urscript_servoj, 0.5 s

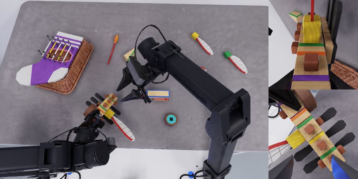R joints 34 111 95 -65 -55 -72, 249 36 170, -41 72 -55, 90 41 -14, 45. L joints -83 58 38 -42 -58 60, 176 124 162, 86 -12 -49, -37 52 -77, 31. Camera -12 -14 824, 39 1 -92, 3 -100 0
servoj([0.5904, 1.9378, 1.6627, -1.1420, -0.9645, -1.2600]) # right
rq_move(124) # right
servoj([-1.4547, 1.0049, 0.6571, -0.7378, -1.0058, 1.0415]) # left
rq_move(165) # left

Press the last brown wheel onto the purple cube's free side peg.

servoj([0.6174, 2.0544, 1.7987, -1.2418, -0.9345, -1.8300]) # right
rq_move(122) # right
servoj([-1.4478, 0.9020, 0.5858, -0.6435, -0.9634, 1.2417]) # left
rq_move(208) # left
